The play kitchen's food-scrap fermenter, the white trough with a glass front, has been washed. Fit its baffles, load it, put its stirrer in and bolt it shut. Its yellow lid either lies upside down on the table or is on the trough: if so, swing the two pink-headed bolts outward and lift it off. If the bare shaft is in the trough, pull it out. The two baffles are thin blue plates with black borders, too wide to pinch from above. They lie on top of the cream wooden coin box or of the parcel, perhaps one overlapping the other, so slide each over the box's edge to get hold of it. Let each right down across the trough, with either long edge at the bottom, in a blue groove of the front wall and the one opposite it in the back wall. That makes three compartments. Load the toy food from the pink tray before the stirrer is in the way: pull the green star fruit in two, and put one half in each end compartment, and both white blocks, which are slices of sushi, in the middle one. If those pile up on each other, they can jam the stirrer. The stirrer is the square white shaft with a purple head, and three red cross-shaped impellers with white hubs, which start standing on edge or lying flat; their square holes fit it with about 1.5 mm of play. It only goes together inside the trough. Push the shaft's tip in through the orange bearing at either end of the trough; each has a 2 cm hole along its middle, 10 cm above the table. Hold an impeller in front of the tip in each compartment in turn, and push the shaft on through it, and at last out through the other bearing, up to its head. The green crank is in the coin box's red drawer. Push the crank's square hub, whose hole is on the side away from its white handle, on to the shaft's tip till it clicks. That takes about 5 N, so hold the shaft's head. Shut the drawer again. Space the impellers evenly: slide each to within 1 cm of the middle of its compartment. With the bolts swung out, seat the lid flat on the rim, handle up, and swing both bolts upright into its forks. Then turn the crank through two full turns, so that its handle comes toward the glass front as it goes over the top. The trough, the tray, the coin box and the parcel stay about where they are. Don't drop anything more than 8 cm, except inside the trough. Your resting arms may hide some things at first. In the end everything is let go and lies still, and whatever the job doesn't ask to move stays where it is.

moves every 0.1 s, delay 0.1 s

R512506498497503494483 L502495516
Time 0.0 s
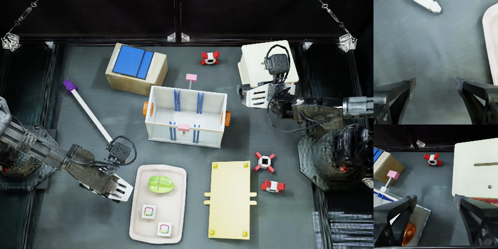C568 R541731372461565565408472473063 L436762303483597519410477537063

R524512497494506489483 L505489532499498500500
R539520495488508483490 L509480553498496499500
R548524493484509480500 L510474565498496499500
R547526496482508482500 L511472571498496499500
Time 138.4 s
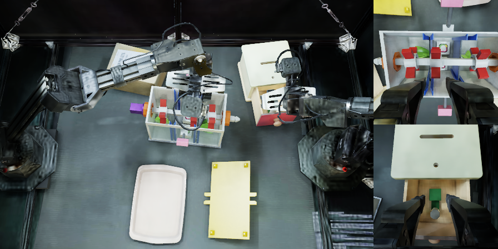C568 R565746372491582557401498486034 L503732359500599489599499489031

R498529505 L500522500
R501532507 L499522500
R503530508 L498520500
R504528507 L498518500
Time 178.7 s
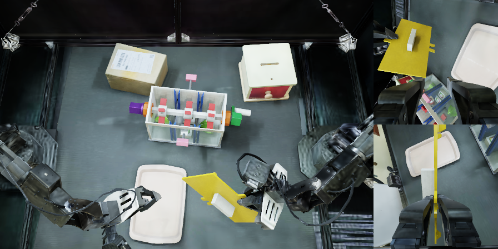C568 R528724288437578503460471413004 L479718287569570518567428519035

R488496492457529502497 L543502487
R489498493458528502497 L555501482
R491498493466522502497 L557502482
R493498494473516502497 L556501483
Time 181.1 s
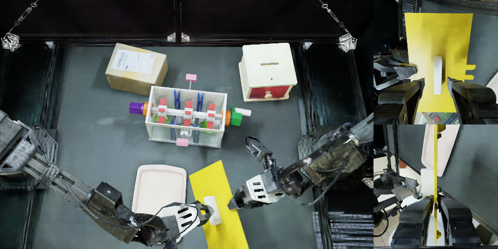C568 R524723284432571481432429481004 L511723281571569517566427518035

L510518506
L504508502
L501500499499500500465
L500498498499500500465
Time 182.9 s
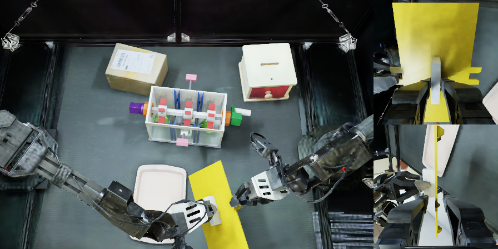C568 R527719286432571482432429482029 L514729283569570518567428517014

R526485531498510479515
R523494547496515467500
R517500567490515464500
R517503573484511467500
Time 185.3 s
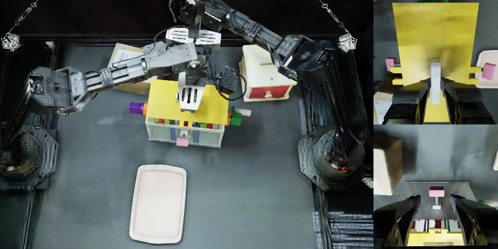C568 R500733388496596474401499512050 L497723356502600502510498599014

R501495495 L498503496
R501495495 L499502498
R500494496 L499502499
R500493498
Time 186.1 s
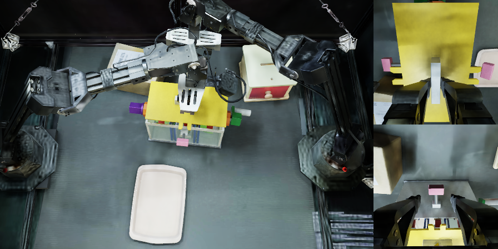C568 R501733387496596474401500513050 L497724355501600501511499599014

hold
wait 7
R500510498 L499503500
R500520495 L499507498500501499490
R499526493499499500500 L499509498
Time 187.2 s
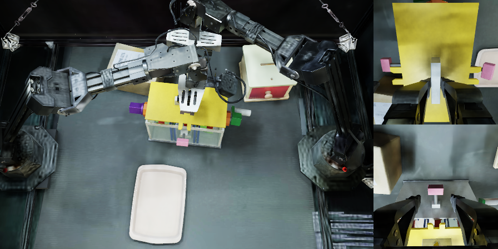C568 R501735386496596473401500513050 L497726354500600500511500599014

R499526493 L499506499
R499517496 L500501499
R499509498 L500502499
R500504500500499500480
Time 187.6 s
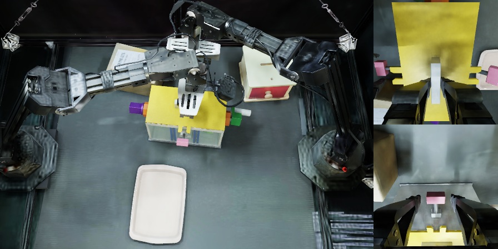C568 R500741384496596473401500513050 L496730354501600500511500599014

R500503500500499500480
R500503500500499500488 L499501498500500500516
R500503500 L499501499500500500516
R500502500 L499500499500500500513
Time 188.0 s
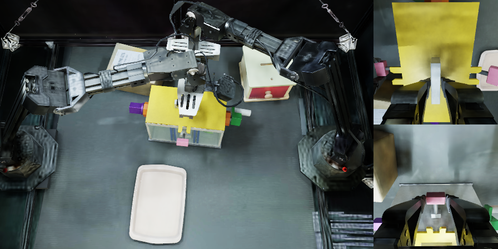C568 R500742384496596473401500513032 L496731354501600500512499599022

R500502500 L500498499
R500502499 L500483499
R500502499 L500469499
L499458491504511500471
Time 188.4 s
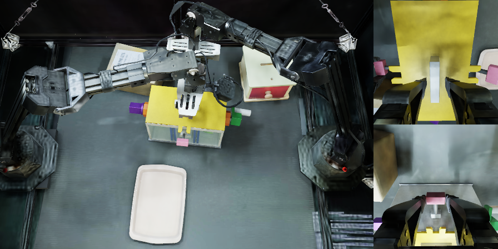C568 R500742384496596473401499512032 L496728354501600500512500599029

L498458481508522501471
L496469467514535502484
L496478458517542503500
L494492455519546503500
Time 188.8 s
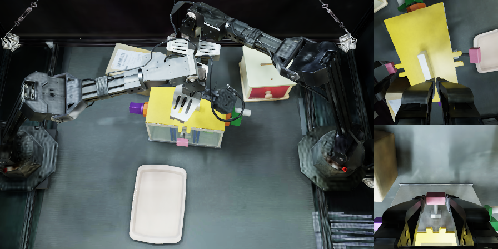C568 R500742384496596473401499512032 L495717347499599511542490590000

L492506458519546504500
L493516462519546504500
L493519465519545504500
L494520467519545505500
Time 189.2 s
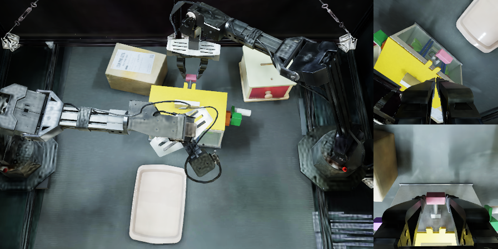C568 R500742384496596473401499512032 L493721331506595532586479547000

L494520467519545506500
L495516473516539505500
L496513478513532504500
L499506490508518502500
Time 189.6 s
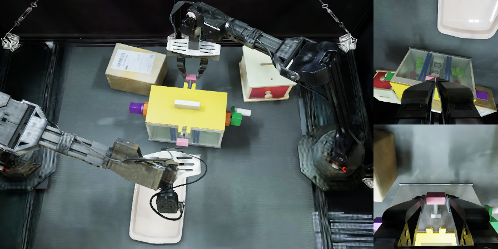C568 R500742384496596473401499512032 L491728319519588544598483491000

L500501498504507500500
L500498503
L500497504
L500498503
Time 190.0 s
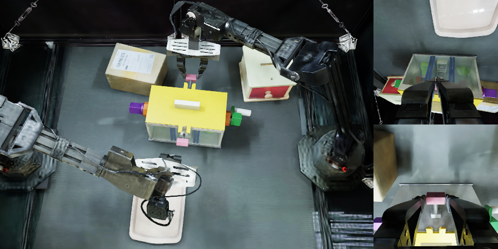C568 R500742384496596473401499512032 L491729317523586546597485480000

L500497503
L500498502
L500499502
hold
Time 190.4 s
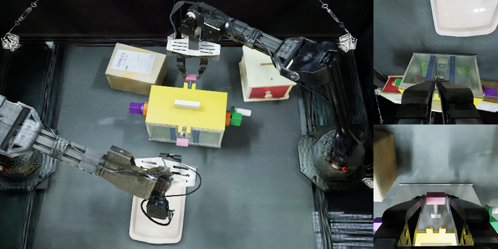C568 R500742384496596473401499512032 L491729318524586546597484480000

hold
R499492498 L503509508
R499484496 L506519516
R498477492 L508522521
R498474488 L508523521
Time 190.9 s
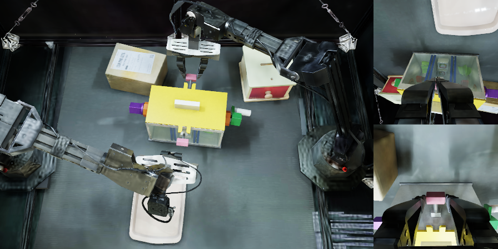C568 R501740384496596473401500512032 L492731320525585546596483480000

R497472483 L506517518
R496473479 L503511516
R495478475 L502501515
R494482472 L502495519
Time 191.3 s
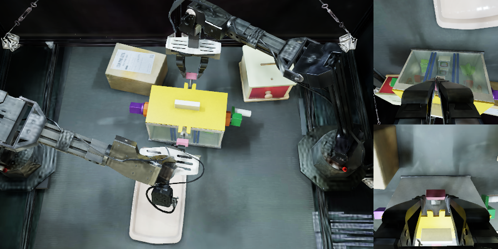C568 R500734380496596473401500513032 L494734325525585545596483479000

R494488471 L503491527
R495492471 L504488533500496500500
R495495478 L504490536500496500500
R496497485 L505493537500495500500
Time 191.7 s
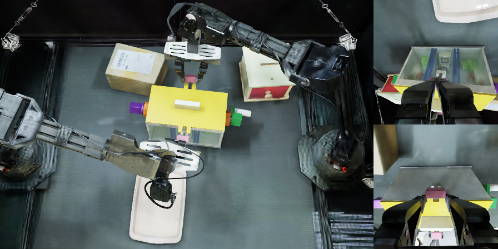C568 R500731374496596474401499513032 L494730329526586545596484476000

R498499491500500500515 L503500529500495501500
R497498492500500500515 L503502518500496500500
R498497495500500500509 L501492501
R500496500 L498481492
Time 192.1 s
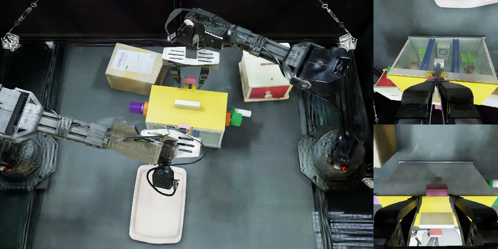C568 R499731370497596473401500511046 L494729335524586545596484479000

R502481505 L487478487
R503466509500502501500 L477479483
R515457505499514501491 L458487480
R527455502497526502491 L442495481
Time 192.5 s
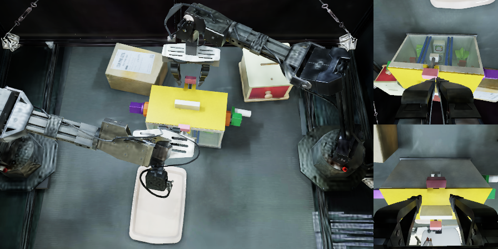C568 R500725370496596472401500514044 L488722332523586546597484481000

R543470496495538502494 L434499482
R551488491493545502500 L432500483
R556515488491551502500 L441502485
R559534486489554502500 L451504488
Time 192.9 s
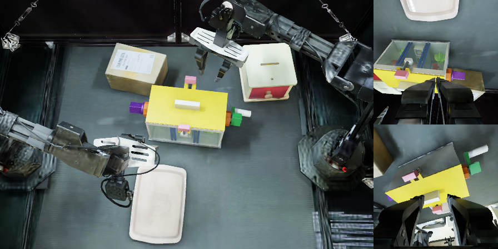C568 R515715368481594472419501558037 L466720326525585546597483480000

R559546486488555501500 L472505493
R558550486488555500500 L488505496
R553551487488552499500 L497506498
R548551487488548499500 L499506498
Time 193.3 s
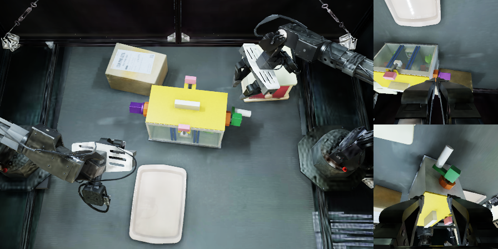C568 R535727362461590481474509596037 L457719324525585546596482480000

R528547490491532499500 L500505499
R510544492494518498500 L500506498
R501530495495508498500 L500505499
R500520495496503498500 L500505499
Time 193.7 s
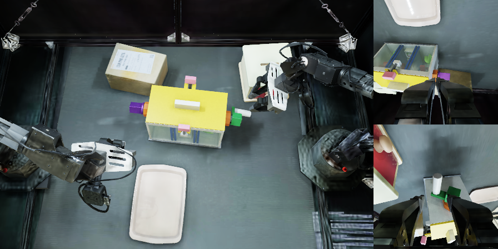C568 R544740360454588491510516598037 L456720324525585546596482480000

R501513497496501497500 L500504499
R502512497496500497500 L500502499
R501511497496500497500
R501511497497500497500
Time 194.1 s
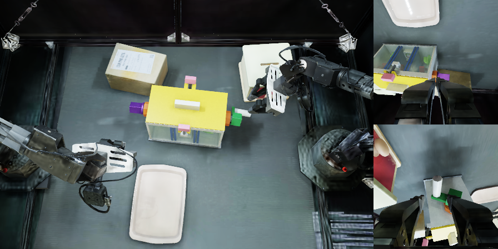C568 R544742359454588491512517598037 L456721324524586546597484480000

R501508497498500498500
R501505498
R501503499
hold
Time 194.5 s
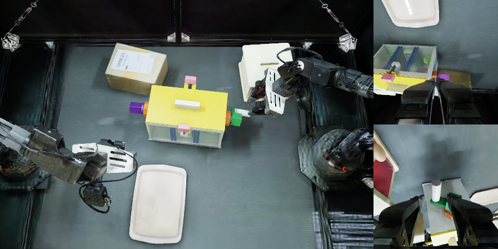C568 R544744359455589489512519597037 L456721324524586546597484480000

hold
hold
R498484510501494501463
R495469520502488502463
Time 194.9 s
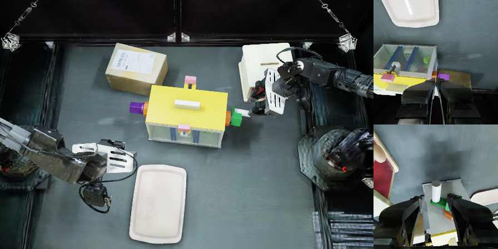C568 R544744359456589488511519598030 L456721324524586546597484480000

R490450536505479504478
R487440544506473505500
R474447545508463506500
R462457542510455507500
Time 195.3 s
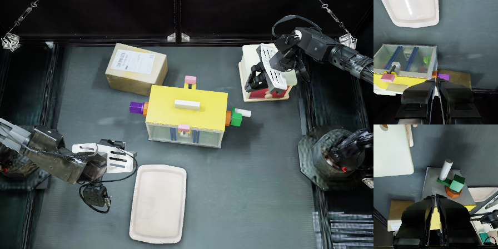C568 R540729369457588479482514597000 L456721324524586546597484480000

R448475534510449509500
R439489527510447511500
R436498521509447512500
R435499519509448513500
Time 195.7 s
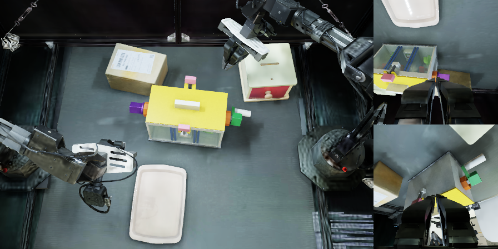C568 R522723381466586463427500568000 L456721324524586546597484480000

R447502512507459512500
R458505504505469510500
R473508495504483507500
R482510488503492504500
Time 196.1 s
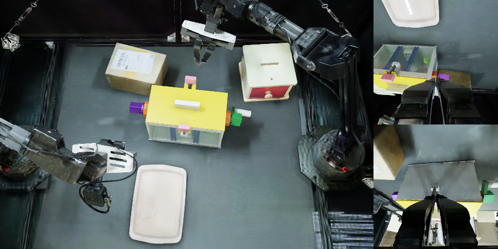C568 R504728384477585453404489527000 L456721324524586546597484480000

R489504486503497503500
R494500485502499503500
R496492486502499503500
R497485486503499504500
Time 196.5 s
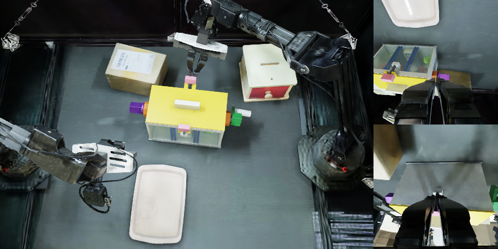C568 R501735379479585452403489523000 L456721324524586546597484480000

R496478485503499504500
R496476484503500504500
R496479488502499504500
R497480493503499504500
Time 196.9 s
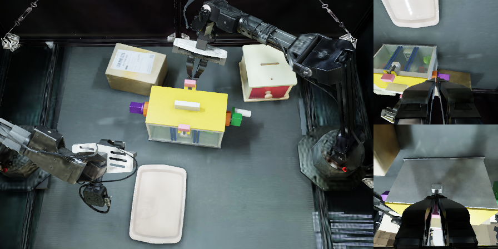C568 R500734375478586453403488523000 L456721324524586546597484480000

R498482493502499504500
R497481494502499504500
R499469501502499504500
R501458508502500503500
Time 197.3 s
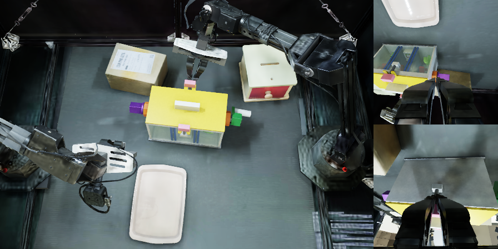C568 R500734375478586453404488523000 L456721324524586546597484480000

R512460505501511500536
R523466502500521498536
R540478493498536495526
R552488488497546492507
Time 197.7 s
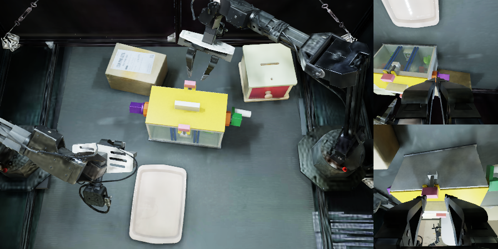C568 R505725373475586455408493539032 L456721324524586546597484480000

R558498485496551491500
R559506482495552492500
R560520481494552492500
R560529482493553492500
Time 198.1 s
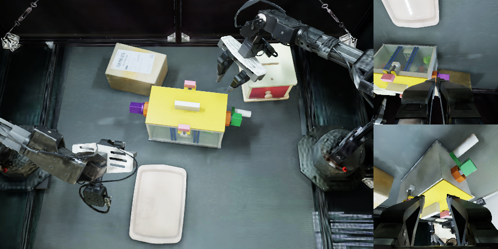C568 R525725366462587469448508585036 L456721324524586546597484480000

R554535484493549494500
R548538485493544495500
R527536490496529497500
R509533495498515498500
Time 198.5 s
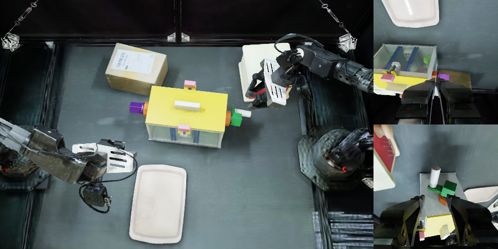C568 R543737359456589485503518598036 L456721324524586546597484480000

R500522499499506499500
R500512500499503499500
R501506500
R501505500
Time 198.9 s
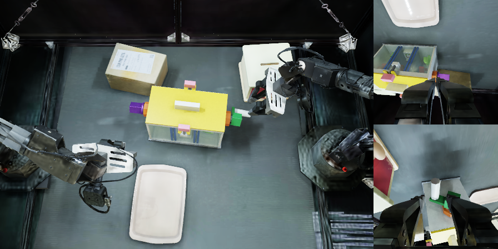C568 R544743358455589489512518598036 L456721324524586546597484480000

R501504501
R502504501
R501503501
R501501501
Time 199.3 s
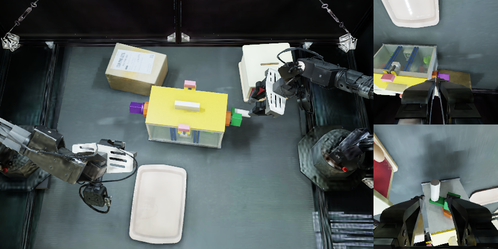C568 R544743358455589488512519597036 L456721324524586546597484480000

hold
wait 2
R497507499
R493514498
R491517497
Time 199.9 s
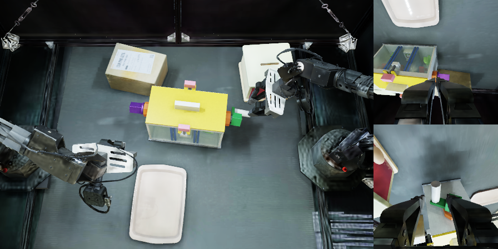C568 R544745358456589489514519597036 L456721324524586546597484480000

R491518495
R494512496500499500482
R497505497500499500482
R499501498500499500490
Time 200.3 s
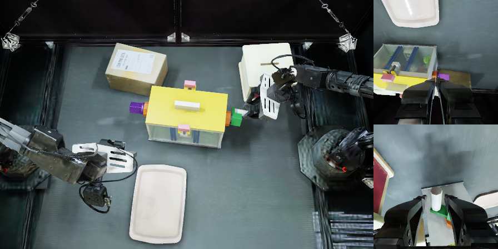C568 R542750358456589489515519597024 L456721324524586546597484480000

R499500498
R500497501
R500495503
R501488504
R500480507502499500500
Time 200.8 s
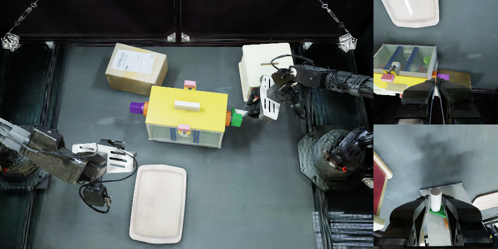C568 R542750357457589488514520597020 L456721324524586546597484480000

R498473504
R496469501
R494469493
R492471486501498502500
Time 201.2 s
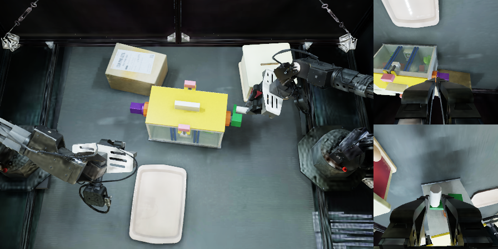C568 R543743358458590489515519597019 L456721324524586546597484480000

R490475477501497502500
R490480471501496502500
R491486473502497502500
R492492475
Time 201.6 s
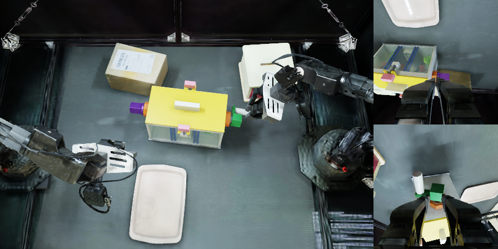C568 R540736350457589488513519597019 L456721324524586546597484480000

R494502475501500501500
R495509475
R496515480500501501500
R496518484
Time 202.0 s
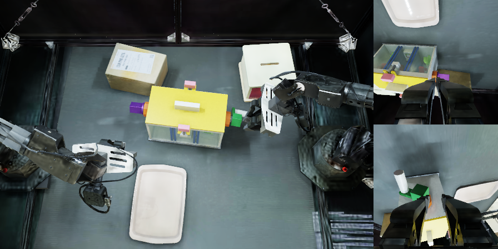C568 R539737341456589489513519597019 L456721324524586546597484480000

R497522490499501501500
R497525494498502501500
R499526502
R501526507499502500500
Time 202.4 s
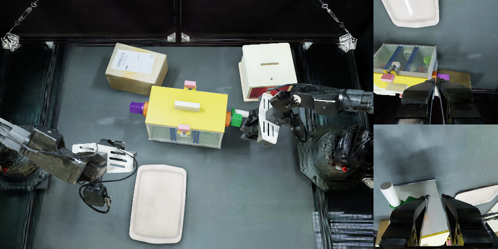C568 R538745338455589488514520597019 L456721324524586546597484480000

R503525515
R504522520
R506517525
R507512527500501499500
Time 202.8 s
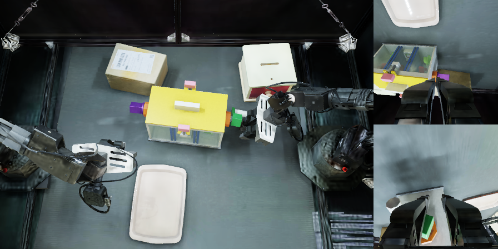C568 R539753343455589488515520597019 L456721324524586546597484480000

R506505528501500499500
R505499527
R503491528501499500500
R503485531
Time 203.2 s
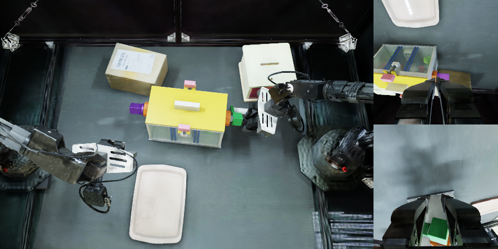C568 R541756349457589487512520597018 L456721324524586546597484480000

R503479528
R501475524502501500500
R499470518503501501500
R498466513503501502500
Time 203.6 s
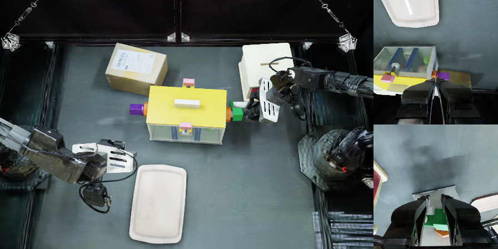C568 R542750355458590486512521597017 L456721324524586546597484480000

R496466504503500502500
R495468497
R493471488
R492475482
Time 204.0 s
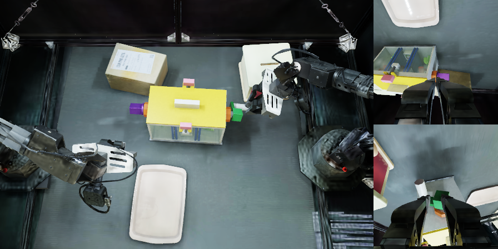C568 R542741356457590488514520597017 L456721324524586546597484480000

R492481477502498502500
R492484476502499502500
R493493474
R494500474
